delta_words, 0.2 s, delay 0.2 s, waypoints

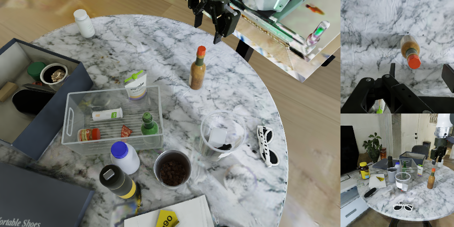R 96 405 442, 1 100 1, 61 1 -79, 70. Camera 630, 0 89 46, 100 0 0

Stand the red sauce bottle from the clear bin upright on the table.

R right 11 up 41 away 10 tipnear 1 close 1
